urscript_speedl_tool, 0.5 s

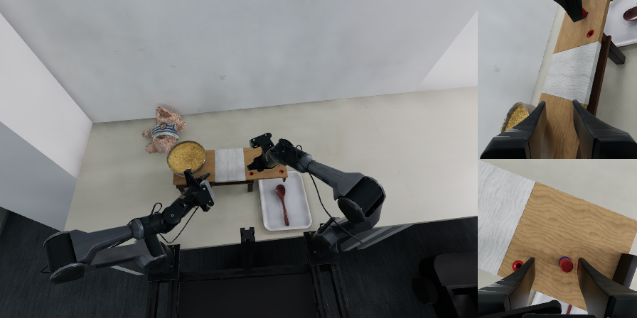R 76 826 481, -17 92 36, 92 1 40, 48. L -130 793 393, 43 43 80, 34 74 -58, 29. Camera 1000, -2 86 52, 100 3 0

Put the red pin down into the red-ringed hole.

speedl(in_tool([-0.001, 0.001, 0.018, 0.00, 0.00, 0.00]), a=5) # right
rq_move(172) # right
speedl(in_tool([0.030, -0.081, -0.078, -0.03, 0.31, -0.58]), a=5) # left
rq_move(179) # left
